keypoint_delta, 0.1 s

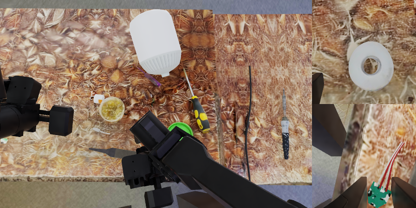R -38 618 35, -44 89 -10, -20 1 98, 14. L -270 537 167, 7 91 41, 99 -1 -15, 74. Camera 636, 0 94 33, 100 0 0

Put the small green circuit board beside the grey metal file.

R501500499502501488497501514 L500500500505500499496500501
